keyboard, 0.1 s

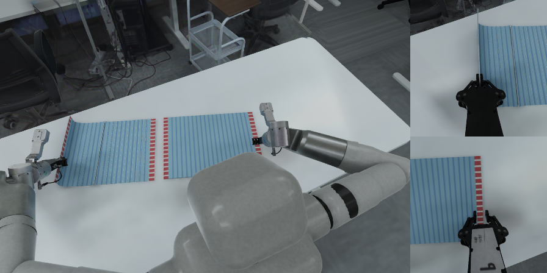R 222 937 587, -4 88 47, 100 0 9, 26. L -557 944 509, -5 75 67, 100 0 7, 2. Camera 990, 0 84 55, 100 0 0

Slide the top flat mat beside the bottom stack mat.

R> a1 r1 L> r2 w1 x2
